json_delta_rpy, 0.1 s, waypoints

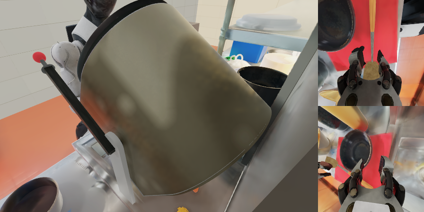R 410 67 234, 60 45 -66, 24 -89 -39, 45. L 292 303 218, -2 -38 -93, -100 7 -1, 35. Camera 919 -544 846, -52 60 -60, 76 65 0

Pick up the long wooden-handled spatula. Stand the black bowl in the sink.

{"right": {"position": {"x": 5.9, "y": 9.5, "z": -8.8}, "rotation": {"roll": 0.1, "pitch": 0.4, "yaw": 1.4}, "grip": 0.38}, "left": {"position": {"x": -3.2, "y": -3.2, "z": -12.6}, "rotation": {"roll": 0.4, "pitch": 0.4, "yaw": -0.3}, "grip": 0.30}}
